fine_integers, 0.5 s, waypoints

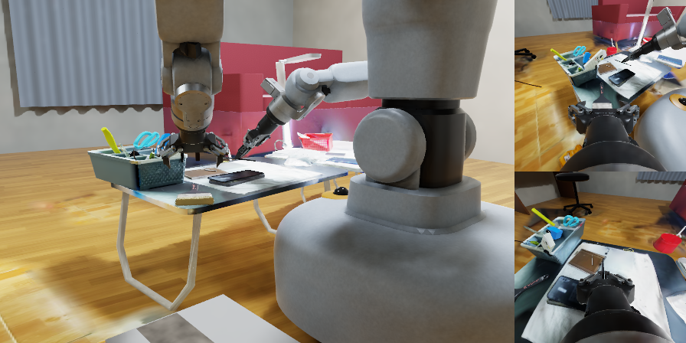R 529 61 53, 67 24 -71, 33 -94 0, 7. L 342 334 83, 64 -40 -66, -53 -85 0, 101. Camera -443 828 259, 74 -64 -20, -66 -76 0
52941,6066,5294,-27465,-4638,-11393,713,34209,33431,8297,25679,-7355,11621,10139

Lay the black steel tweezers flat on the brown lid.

56422,12618,4465,-27032,-5645,-11264,0,34235,33439,8307,25685,-7358,11622,10176
